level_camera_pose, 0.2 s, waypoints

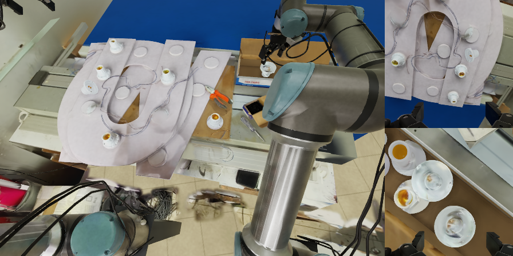R 317 658 687, 0 100 0, -89 0 -46, 88. L -451 268 527, -2 91 42, -100 0 -5, 88. Camera 752, -7 89 46, 100 8 0
R579664422500600500411500454088 L387567382498591542400500495088

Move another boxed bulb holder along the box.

R579665422500600500411500454087 L387567382498591542400500494088
